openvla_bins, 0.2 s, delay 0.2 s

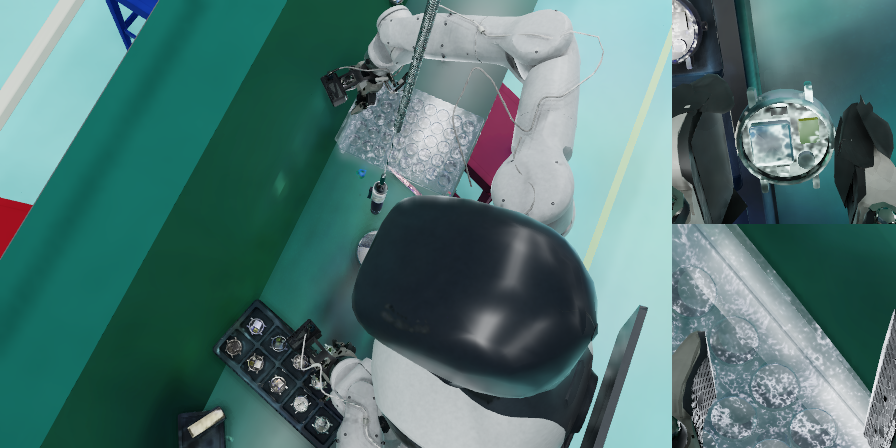R 32 -297 1363, -43 39 82, -41 -89 20, 59. L -17 289 1261, -27 -7 96, 73 -67 16, 36. Camera 1372, 0 -23 -97

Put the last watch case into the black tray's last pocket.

128 128 128 128 128 128 128 133 152 130 128 126 122 53
